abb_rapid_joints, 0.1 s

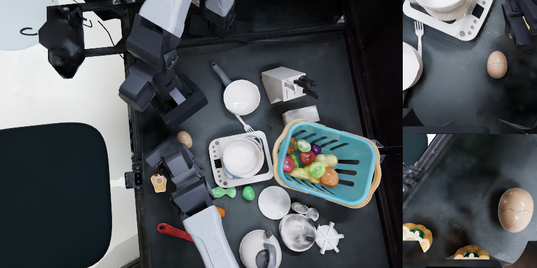R joints 9 131 103 -40 -6 -12, -171 2 17, -23 32 -92, 84 55 -2, 46. L joints -22 93 69 -58 -23 -67, -169 207 95, 22 -35 -91, -87 -49 -2, 66. Camera -119 31 704, 1 11 -99, 99 -14 0
T_ROB_R: MoveAbsJ [9.0,131.0,103.2,-39.6,-6.3,-12.4], vmax, fine, tool0;
T_ROB_R: g_MoveTo 46.1;
T_ROB_L: MoveAbsJ [-22.5,93.0,69.2,-57.6,-22.9,-66.7], vmax, fine, tool0;
T_ROB_L: g_MoveTo 65.8;

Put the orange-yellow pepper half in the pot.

T_ROB_R: MoveAbsJ [8.7,129.5,104.8,-42.6,-6.2,-12.2], vmax, fine, tool0;
T_ROB_R: g_MoveTo 41.2;
T_ROB_L: g_MoveTo 65.6;
